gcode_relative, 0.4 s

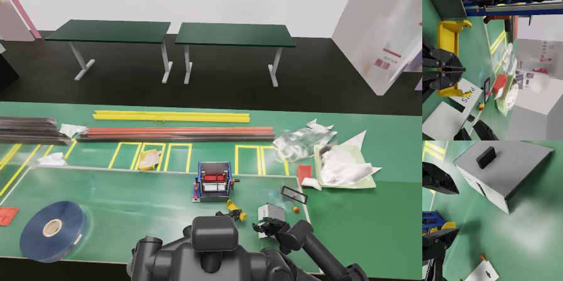R 276 -267 138, 45 24 -86, -48 87 -1, 66. L 346 -158 103, 64 -73 -25, -71 -68 18, 8. Camera -105 0 1324, 64 2 -77, 4 -100 1

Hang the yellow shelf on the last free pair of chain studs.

T1 G91 G1 X0.0 Y0.0 Z0.0 A0.0 B0.0 C0.0 S66.3
T2 G91 G1 X22.9 Y35.4 Z41.2 A0.7 B5.0 C16.0 S0.0
